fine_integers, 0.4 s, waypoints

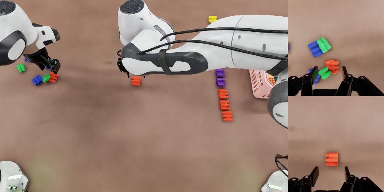R 429 44 71, -9 0 -100, 3 -100 0, 62. L 448 419 60, 0 1 -100, -30 -95 -1, 60. Camera -2 0 892, 38 1 -93, 3 -100 0
42868,4418,7122,-31372,-507,1340,6185,44827,41872,6004,-30918,4783,49,6003

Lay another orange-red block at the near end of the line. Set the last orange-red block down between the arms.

43135,4606,6069,-31371,-509,1305,6188,45354,41620,6039,-31069,4809,76,6019
